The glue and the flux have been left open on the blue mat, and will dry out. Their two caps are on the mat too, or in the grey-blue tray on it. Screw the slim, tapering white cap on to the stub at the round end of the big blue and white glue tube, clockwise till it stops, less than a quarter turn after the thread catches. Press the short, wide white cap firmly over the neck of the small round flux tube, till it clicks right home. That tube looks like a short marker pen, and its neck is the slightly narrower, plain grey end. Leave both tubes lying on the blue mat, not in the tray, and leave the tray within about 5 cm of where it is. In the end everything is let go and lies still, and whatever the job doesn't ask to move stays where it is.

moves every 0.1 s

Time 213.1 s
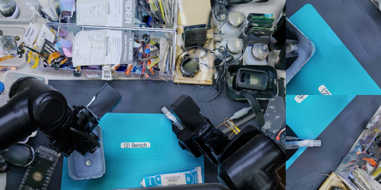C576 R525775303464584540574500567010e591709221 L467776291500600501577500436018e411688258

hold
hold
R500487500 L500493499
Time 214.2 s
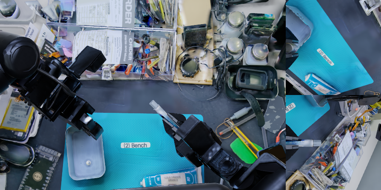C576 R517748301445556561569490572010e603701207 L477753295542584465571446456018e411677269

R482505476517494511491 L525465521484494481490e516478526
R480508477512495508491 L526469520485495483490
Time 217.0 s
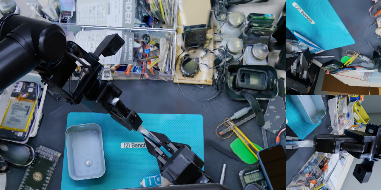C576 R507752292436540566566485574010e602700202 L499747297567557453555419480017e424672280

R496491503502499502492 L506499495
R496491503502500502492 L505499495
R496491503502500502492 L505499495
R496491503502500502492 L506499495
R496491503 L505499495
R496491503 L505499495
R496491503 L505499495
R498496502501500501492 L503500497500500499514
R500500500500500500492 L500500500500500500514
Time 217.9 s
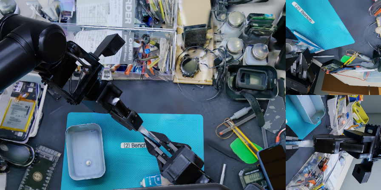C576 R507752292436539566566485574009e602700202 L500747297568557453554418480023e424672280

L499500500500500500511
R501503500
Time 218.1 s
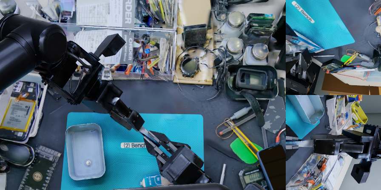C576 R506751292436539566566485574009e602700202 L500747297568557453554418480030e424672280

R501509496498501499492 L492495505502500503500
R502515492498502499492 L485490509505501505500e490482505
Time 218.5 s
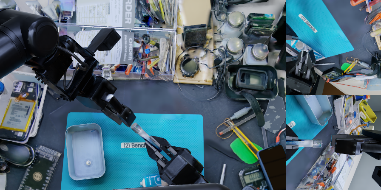C576 R507758290440548564568487572009e600701201 L493745299558570458564429470030e418666280

R506508506485502491492 L479504491517505518495
R515508510482500489492 L478509484518505519495
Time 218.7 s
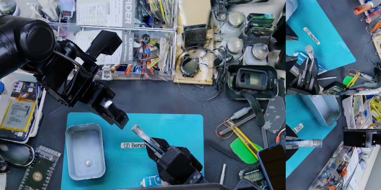C576 R509761289445561557567492574009e598703203 L489746298546583467572444459027e413664278

R524507515482499487492 L474514474517505519500
R526508514482497486492 L472516469516505519500
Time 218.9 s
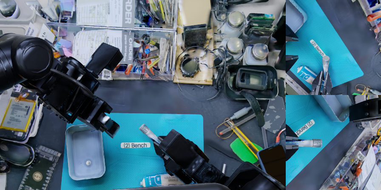C576 R514764290451574545565497576009e597705209 L483750294531592478578462450026e408663274

R524510514485497488492 L468519463516505519500
R521513514488497490492 L467522459516505519500
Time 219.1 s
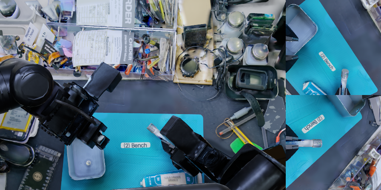C576 R519767292456583535563501578009e596707216 L476754288516598490581481444025e403663270

R514518510494498494492 L474521465511504515500
R507519508 L483519473507503511500
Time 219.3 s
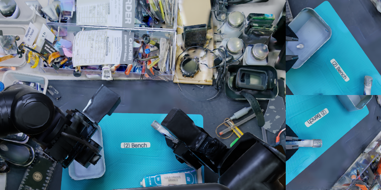C576 R520770294458584533562501578009e596707220 L471758282505600497580495441025e401665267

R505519500 L491513487505501507500
R504515499 L497509491501500503500
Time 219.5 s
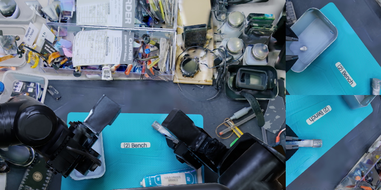C576 R521773294458585532562501579009e596707220 L470760279501600500580499440025e401666266

R503508499500500499525 L500505497
R503504499500501499525 L500502498
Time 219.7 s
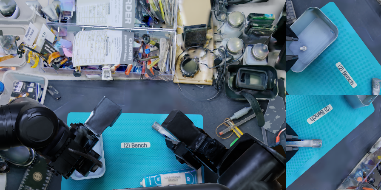C576 R521774294458585533562501579021e596707220 L470761279500600500580500440025e401667266

R503502499500501499519
R502502499499500499505
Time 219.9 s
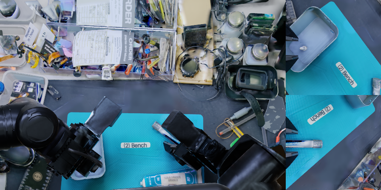C576 R521774294458585532562501578032e596707220 L470761279500600500580500440025e401667266

R502502500
R502501501
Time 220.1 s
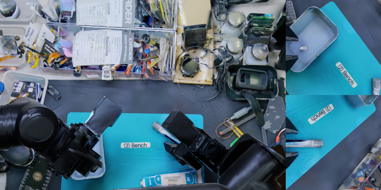C576 R521774294458585532562501578033e596707220 L470761279500600500580500440025e401667266

hold
hold
R499491498500496500500
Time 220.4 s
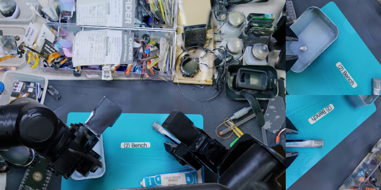C576 R521774293458585531561501579033e596707220 L470761279500600500580500440025e401667266

R496480496500493500500
R486477486501483499500 L500501500
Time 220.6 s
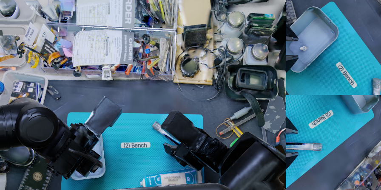C576 R519770292456585528555501583033e598706223 L470761279500600500580500440025e401667266

R476480475501475499500
R475481465501471498517
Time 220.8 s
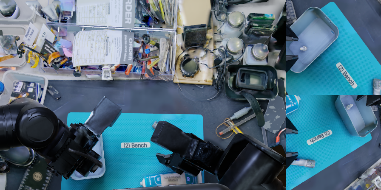C576 R514766285452586519538501592035e602704229 L469761279500600500580500441025e401667266

R476479459501470498517
R488479460501472499526
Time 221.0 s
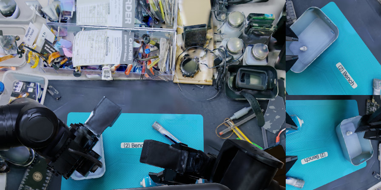C576 R509762275449586508518501598050e605701236 L469761279500600500580500441025e401667266

R499480464501474499518 L500501500500501500500
R509493478501481498511
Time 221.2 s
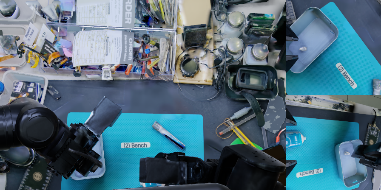C576 R510758268449586500501501600062e609697240 L469761279500600500580500440025e401667266

R511504490501487499500
R509507498501494499500
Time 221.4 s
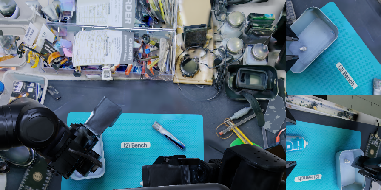C576 R511759267449586497493500600064e612695242 L469761279500600500580500440025e402667266

R505504500
hold
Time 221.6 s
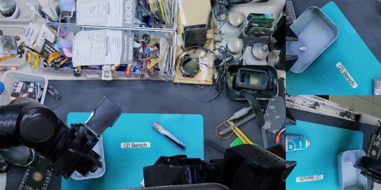C576 R512760267450586497492500600064e612694243 L469761279500600500580500440025e402667266

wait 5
R500513501500499498500 L500513499
R500526502500499496500 L500526498501502500500
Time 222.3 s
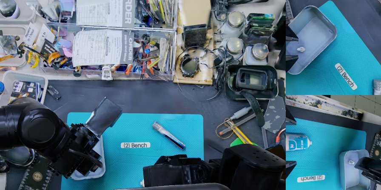C576 R512763268452587497492499600064e612695243 L469765279500600501579501439025e402668266

R499532500499500497500 L499532495
R498533499 L500533496
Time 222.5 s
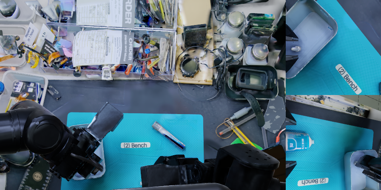C576 R512770268453588497492499600064e610696243 L469771279500600502579501438025e404671266

R500525498 L500524498
R500516496 L500514497
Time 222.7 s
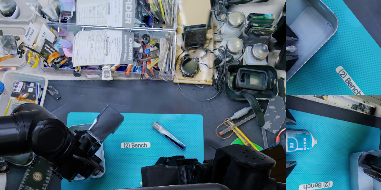C576 R512774268453588497492500600064e609697243 L469776278500600501579501438025e405673266

R498506498500500500460 L500506499500499500474
R498502498499500500460 L500502499500499500474
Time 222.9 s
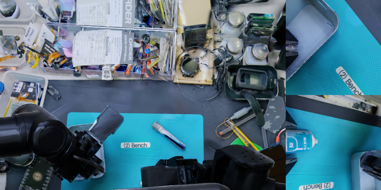C576 R512775268453588497492499600049e609697243 L469777278500600501579501438012e406674266

R498500498499500500460 L500501500500500500487
R498500498500500500460 L500501500500500500490
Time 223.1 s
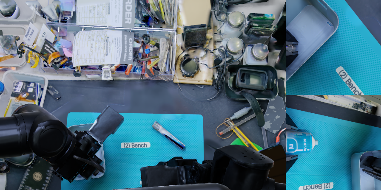C576 R512775268454588497492500600044e609697243 L469777278500600501579501438011e406674266

R498500498500500500460 L500501500500500500490
R499500498499500501460 L500501500500500500490
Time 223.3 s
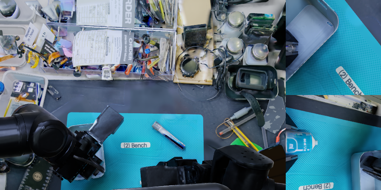C576 R512775268453588497492500600044e609697243 L469777278500600501579501438011e406674266

R499500498
hold
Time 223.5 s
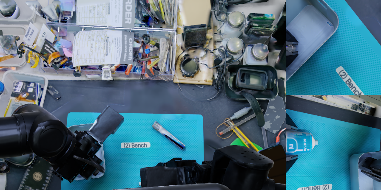C576 R512775267453588496492500600044e609697242 L469777278500600501579501438011e406674266

hold
hold
R501488501 L500489500
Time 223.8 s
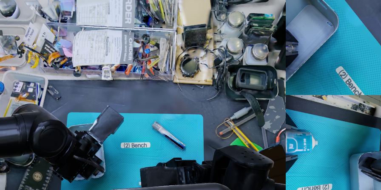C576 R512775267453588496492500600044e609697242 L469776278500600501579501438011e405673266

R500476501 L500477501
R497458506504501502490 L503459505501500498490
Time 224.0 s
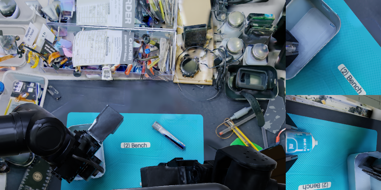C576 R512769267453588496493500600044e610696243 L469770277500600500579500439011e404671266

R497446512508502504490 L505448508501500497490
R495452518516505508490 L507451512503501487490
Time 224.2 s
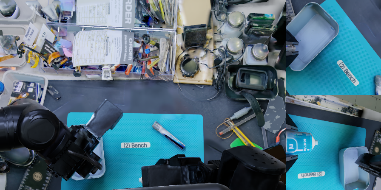C576 R511758271450586505495491599044e612695242 L471760279505600500579496438011e400667265

R495463522521507510490 L509458514504501478490
R497477515520507511490 L507463513503500476490
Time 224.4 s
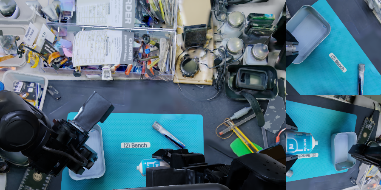C576 R510751276443579522502474597044e615693238 L473752281523597502576484437011e394662260

R497481518521508511490 L510465515504501475490
R498488518520509510490 L511468516504501474490
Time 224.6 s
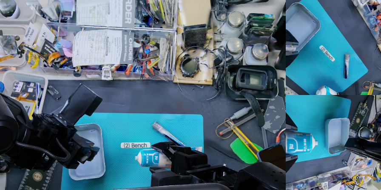C576 R509746281439569539511459591044e618692234 L476745284541591504571471436011e388659253

R495490519520508510490 L511470515503501475490e481493468
R495494521519508510490 L512473514503500475490e486497473
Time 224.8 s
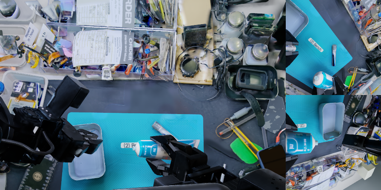C576 R508744286437557553521447582044e618692230 L479739288558581506563460434011e385657247

R494494523520508510490 L516475514503500474490
R490494524520508510490 L517480512502501477490
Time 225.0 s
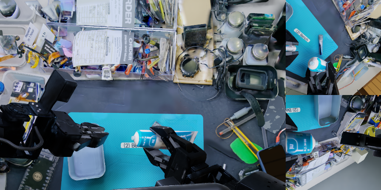C576 R506742292436542565530436571044e617693228 L483733290573568507554450432011e383657244

R487494522519507510490 L517484514502500478490
R486495514512505507490 L516493511501500486490
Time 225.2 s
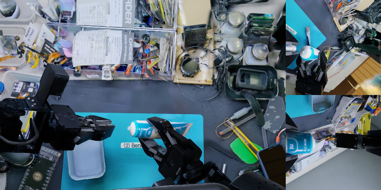C576 R504740296438530572538430561044e614696227 L486730293582557508546444431011e384658243

R486496507507503504490 L514502506500500495490
R489495502504501503490 L510500502
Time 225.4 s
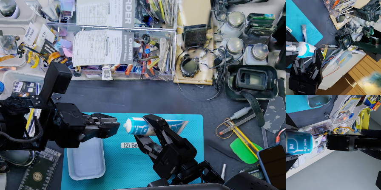C576 R502740297438525575540429557044e611698227 L489731294583555508544443431011e385660245

R495498500 L503500501
R498498501
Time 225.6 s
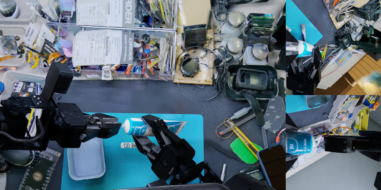C576 R501740297438525575541429557044e611699227 L489731294583554508544443431011e385660245

R498498501
R498498500
R498498500
R499498500
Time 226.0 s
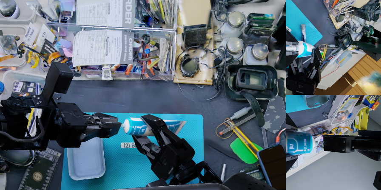C576 R501739297438524575541429557044e611699227 L489731294583554508544443431011e385660245

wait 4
L502501499500499501490
R500500501499501499490 L505502499
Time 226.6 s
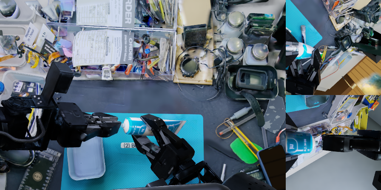C576 R501739297438525575541429557044e610699227 L490731295583555509546443431011e385660245

L508502498
L507504499
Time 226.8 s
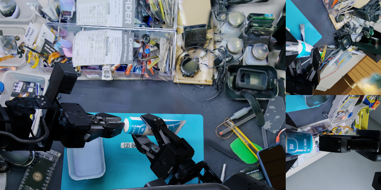C576 R501739298439525575541429557044e610699227 L491732294583555509545443431011e386661246

L505504499
L506503499
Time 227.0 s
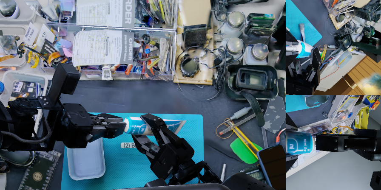C576 R501739298439525575541429557044e610699227 L492733295583555509546443431011e386662246

L504502500
L502500499
